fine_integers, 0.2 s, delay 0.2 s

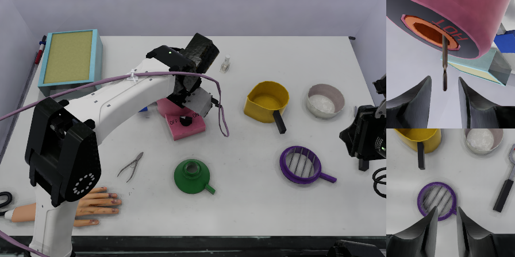R 249 -317 220, 82 8 -57, 10 -100 0, 21. L 462 93 151, 59 19 -78, -73 55 -41, 32. Camera -35 16 727, 51 -1 -86, -1 -100 1
24895,-31711,22050,-27399,-1335,-14350,2084,46166,9303,15093,-12399,21486,-1752,3171

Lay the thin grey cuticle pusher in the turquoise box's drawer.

24896,-31709,22052,-27398,-1337,-14351,2198,46474,9404,14801,-12466,21487,-1797,3080
